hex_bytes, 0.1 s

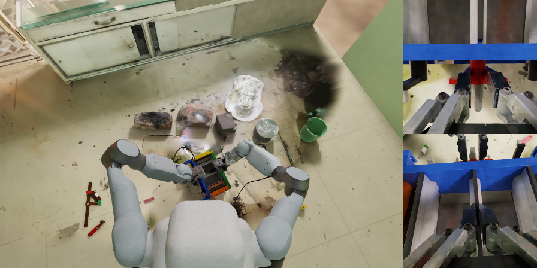R 78 1364 341, -63 71 -30, -42 0 91, 5. L -4 1389 303, 24 96 12, 42 1 -91, 19. Camera 1509, 2 91 41, 100 -2 0

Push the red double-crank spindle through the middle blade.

800800800800800800F868177FD809800800800F34
